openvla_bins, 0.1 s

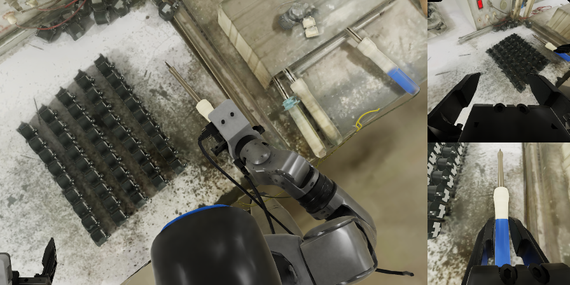R 12 -34 964, -45 -41 79, 76 -64 10, 21. L -293 157 773, 1 -70 72, 100 -1 -2, 82. Camera 967, 0 -16 -99

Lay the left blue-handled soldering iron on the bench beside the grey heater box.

128 128 128 128 128 128 0 128 128 128 128 128 128 255
